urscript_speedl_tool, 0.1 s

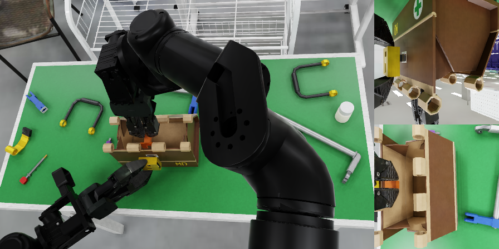R -212 716 313, -5 99 -15, 100 4 -7, 11. L -217 765 254, 82 0 57, 1 -100 -2, 46. Camera 915, -15 90 41, 99 16 0

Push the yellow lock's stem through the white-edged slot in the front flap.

speedl(in_tool([-0.008, 0.000, 0.009, 0.00, 0.00, 0.00]), a=5) # right
rq_move(255) # right
speedl(in_tool([0.012, 0.003, 0.011, 0.00, 0.00, 0.00]), a=5) # left
rq_move(255) # left
